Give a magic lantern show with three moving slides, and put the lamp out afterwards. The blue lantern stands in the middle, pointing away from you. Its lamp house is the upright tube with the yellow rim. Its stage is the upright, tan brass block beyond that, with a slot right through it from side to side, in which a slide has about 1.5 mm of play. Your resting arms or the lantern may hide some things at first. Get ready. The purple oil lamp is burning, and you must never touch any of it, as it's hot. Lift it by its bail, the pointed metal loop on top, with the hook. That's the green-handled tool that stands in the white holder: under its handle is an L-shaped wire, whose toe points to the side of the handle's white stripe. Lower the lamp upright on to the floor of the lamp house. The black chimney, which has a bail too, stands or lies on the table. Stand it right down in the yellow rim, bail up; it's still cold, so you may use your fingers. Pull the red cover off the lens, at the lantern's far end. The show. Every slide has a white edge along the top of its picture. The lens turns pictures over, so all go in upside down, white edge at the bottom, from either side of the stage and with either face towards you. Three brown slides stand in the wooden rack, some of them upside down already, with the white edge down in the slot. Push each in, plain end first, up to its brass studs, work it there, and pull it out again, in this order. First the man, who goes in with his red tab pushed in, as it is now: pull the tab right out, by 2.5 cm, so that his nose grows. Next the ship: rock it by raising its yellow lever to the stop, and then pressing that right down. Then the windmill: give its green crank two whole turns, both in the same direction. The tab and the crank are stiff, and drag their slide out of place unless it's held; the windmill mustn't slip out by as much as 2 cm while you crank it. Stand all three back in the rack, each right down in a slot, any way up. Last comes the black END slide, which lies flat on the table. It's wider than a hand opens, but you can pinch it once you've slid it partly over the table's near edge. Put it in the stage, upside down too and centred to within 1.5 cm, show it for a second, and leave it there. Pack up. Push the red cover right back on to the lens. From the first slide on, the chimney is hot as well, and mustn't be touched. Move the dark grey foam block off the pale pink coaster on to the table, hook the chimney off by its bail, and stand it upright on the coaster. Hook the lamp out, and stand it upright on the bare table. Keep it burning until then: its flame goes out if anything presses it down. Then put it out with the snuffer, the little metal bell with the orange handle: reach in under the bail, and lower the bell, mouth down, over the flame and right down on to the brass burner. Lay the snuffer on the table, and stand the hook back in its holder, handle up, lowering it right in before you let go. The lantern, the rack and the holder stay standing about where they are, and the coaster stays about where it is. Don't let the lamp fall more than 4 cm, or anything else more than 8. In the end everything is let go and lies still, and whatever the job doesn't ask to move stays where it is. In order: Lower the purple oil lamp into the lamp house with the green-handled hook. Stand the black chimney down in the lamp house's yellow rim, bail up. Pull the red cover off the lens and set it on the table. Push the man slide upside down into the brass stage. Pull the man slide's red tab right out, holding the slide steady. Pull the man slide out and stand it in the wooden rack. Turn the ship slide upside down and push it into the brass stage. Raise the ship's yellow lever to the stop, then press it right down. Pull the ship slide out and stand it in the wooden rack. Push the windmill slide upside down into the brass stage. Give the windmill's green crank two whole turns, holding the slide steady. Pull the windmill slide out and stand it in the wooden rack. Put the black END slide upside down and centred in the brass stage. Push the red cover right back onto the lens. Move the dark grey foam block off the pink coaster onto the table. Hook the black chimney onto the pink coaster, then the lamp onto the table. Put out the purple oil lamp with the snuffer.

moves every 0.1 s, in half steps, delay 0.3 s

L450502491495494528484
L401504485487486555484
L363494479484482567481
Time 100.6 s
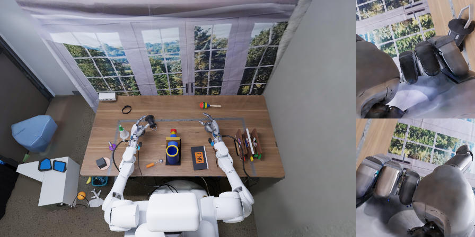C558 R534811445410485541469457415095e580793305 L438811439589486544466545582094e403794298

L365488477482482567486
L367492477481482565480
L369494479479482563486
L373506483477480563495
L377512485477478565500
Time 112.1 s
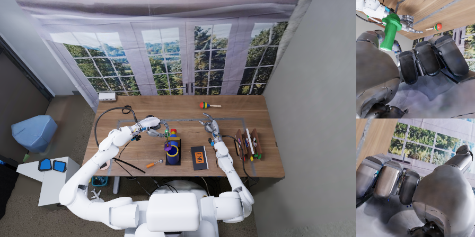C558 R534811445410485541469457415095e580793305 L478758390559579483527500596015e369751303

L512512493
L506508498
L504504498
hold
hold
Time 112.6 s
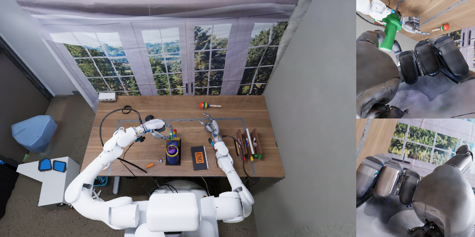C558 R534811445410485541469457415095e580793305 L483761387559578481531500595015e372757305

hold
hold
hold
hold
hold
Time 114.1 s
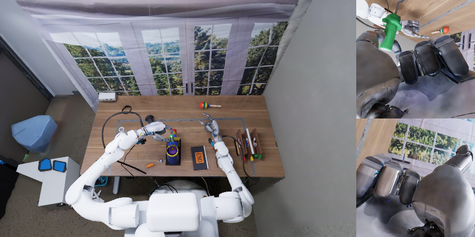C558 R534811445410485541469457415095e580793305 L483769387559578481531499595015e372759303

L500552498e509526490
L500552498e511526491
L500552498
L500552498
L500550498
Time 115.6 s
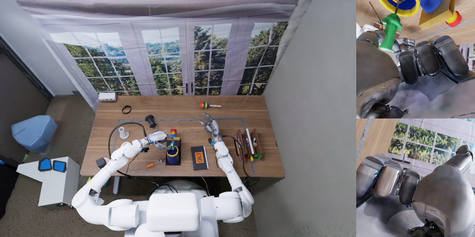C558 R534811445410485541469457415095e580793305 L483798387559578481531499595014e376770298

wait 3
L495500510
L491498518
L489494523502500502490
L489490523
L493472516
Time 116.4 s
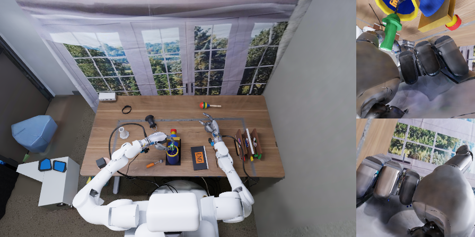C558 R534811445410485541469457415095e580793305 L483800388559578481531500595014e377770299

L498456506
L500446504
L498446504
L494444506
L490440507502496502490
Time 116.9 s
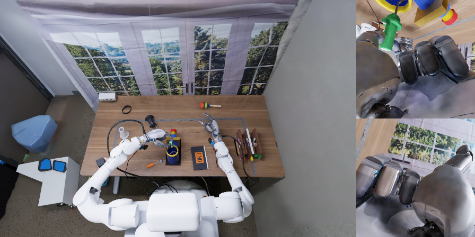C558 R534811445410485541469457415095e580793305 L481795391559578481531500595014e376769301

L446450533500476502490
L405460555500460502490
L381486562500452506490
L381500558500450506490
L381514554500452506490e495504448
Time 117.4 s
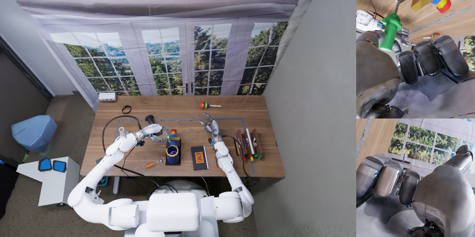C558 R534811445410485541469457415095e580793305 L475782395561578487521501598014e373763299

L383524552500454504490e506532454
L385524552500452498490
L383528554500452500490
L383532554500454502490
L383532554502454500490
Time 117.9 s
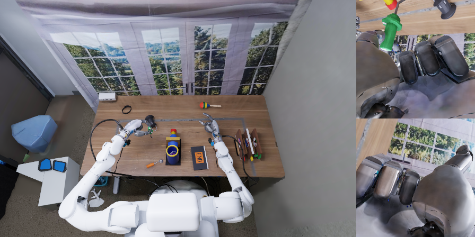C558 R534811445410485541469457415095e580793305 L445784411558580513477500597014e369759288

L385532552502454500490e518538503
L387534552502454498490e521542513
L387526554502454496490
L385524556502454498490
L389518556502454498490
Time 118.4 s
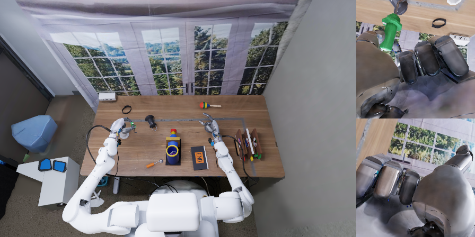C558 R534811445410485541469457415095e580793305 L414792425546580537439498579014e372766285

L393516554502456496490
L438524537502474496490
L477538519500490498490
L498528506
L500510502
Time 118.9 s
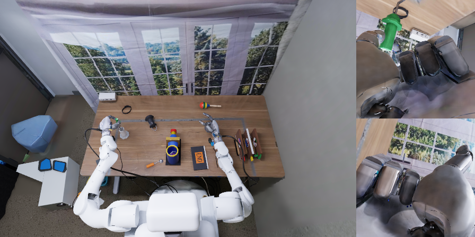C558 R534811445410485541469457415095e580793305 L386799437530579553413499550014e378774293

L500494502
L500494502
L500494502
L500494502
L500494502
L500496502
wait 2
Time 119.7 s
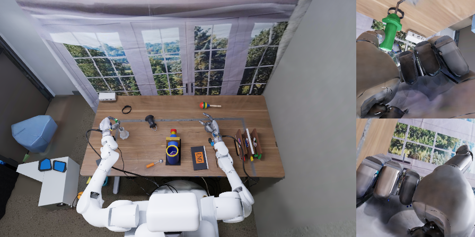C558 R534811445410485541469457415095e580793305 L384804439529579554412500548014e380776295

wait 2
L500506500502498500490
L500512500
L502520500
L502524498
L502522498
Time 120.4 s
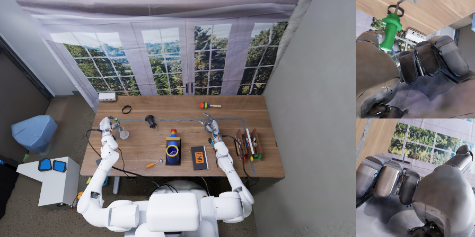C558 R534811445410485541469457415095e580793305 L384803439528578555412499547014e380777295

L502522496
L500522496
L500522498
L500516498
L502510498
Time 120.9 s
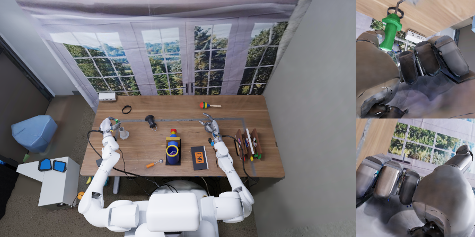C558 R534811445410485541469457415095e580793305 L384807439528578556412499547014e381778295

L502506498
L502506498
L502506498
L502506498
L500506498
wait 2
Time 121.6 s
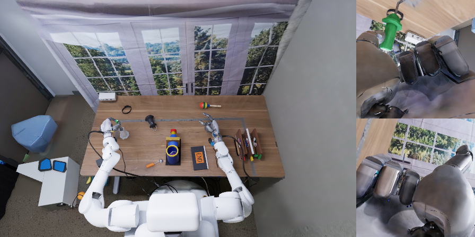C558 R534811445410485541469457415095e580793305 L384808439528578555412499547014e382778295

hold
L500524500
L500550500
L502568496
L502570496
L500556498
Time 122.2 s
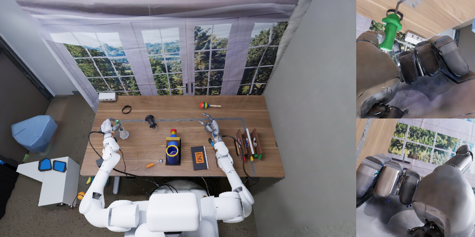C558 R534811445410485541469457415095e580793305 L384810439528578556412498547014e382779295

L500544498
L500532500
L500528500
L500514500
hold
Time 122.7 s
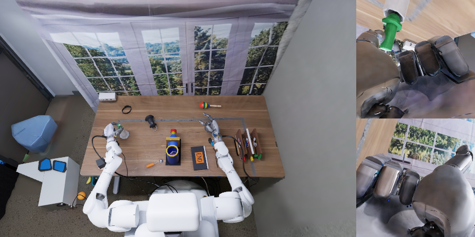C558 R534811445410485541469457415095e580793305 L385825439528578555412499547014e386783294

hold
hold
L500500500500500498530
L500500500500500498530
L500500500500500498521
L498500502
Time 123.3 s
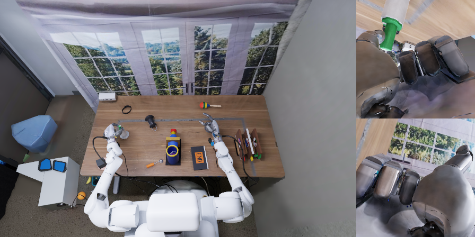C558 R534811445410485541469457415095e580793305 L385827439528578555412499547016e386784294

L498500500
hold
hold
L495474486
L487448473
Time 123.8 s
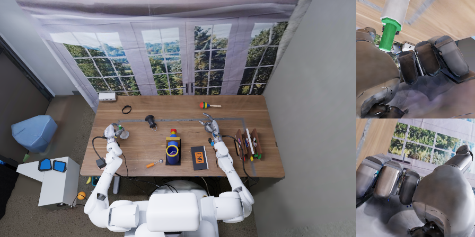C558 R534811445410485541469457415095e580793305 L384827439529578555412500547039e386783294

L493442478501508514500
L509450486503514526500
L538474502504526540509
L557494515503534552509
L565504519501538556510
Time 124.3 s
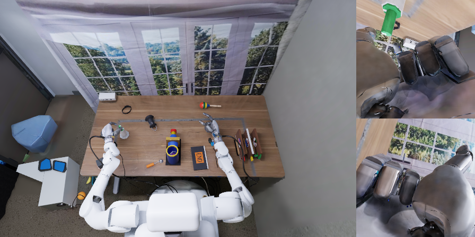C558 R534811445410485541469457415095e580793305 L384818436527579555413495550039e382780291

L563500523501538556507
L559502523499540554509
L557504523499540554507
L551506523499540554510
L553510523499542552508
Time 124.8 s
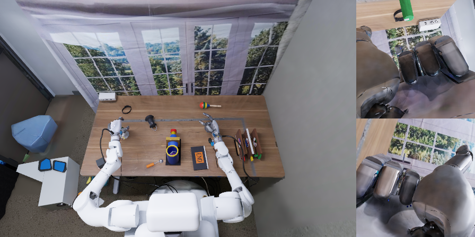C558 R534811445410485541469457415095e580793305 L397815440504585552444459572053e377772295

L551516521497542552510
L549520521497542552507
L549524519499542550506
L551528519499540550500
L555536517497540552500
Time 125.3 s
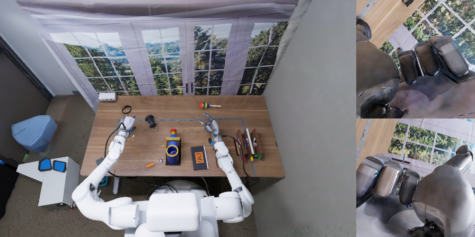C558 R534811445410485541469457415095e580793305 L412818444483582554499445583069e376766305

L559538517497542552500
L561542517497540552500
L563544515497540552500
L559540513498534544500
L551534513498530538500
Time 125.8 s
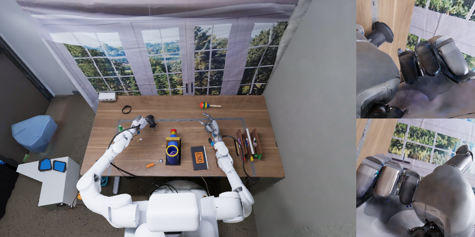C558 R534811445410485541469457415095e580793305 L425828448468571562553459574073e380764317

L544532510498526532500
L540530506498522530500
L538530506498520530500
L540530506496520530500
L524518503497512516500
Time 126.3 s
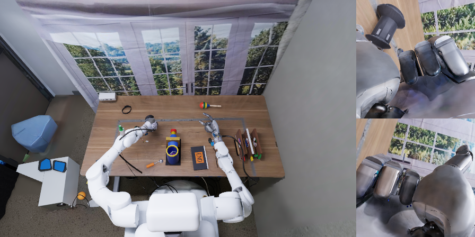C558 R534811445410485541469457415095e580793305 L437838450462559571582486556073e389763329

L510502503500504504500
L496500502
hold
hold
hold
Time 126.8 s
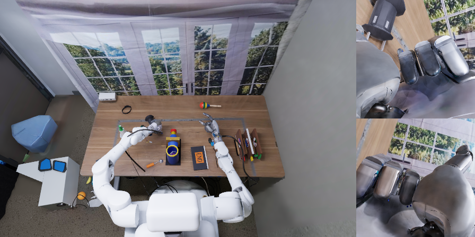C558 R534811445410485541469457415095e580793305 L443843451461555574588500547073e395763335

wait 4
L491512518
L482524535500502500500
L480530541
L482528539
L486524533
L486522531
L495512518500500500460
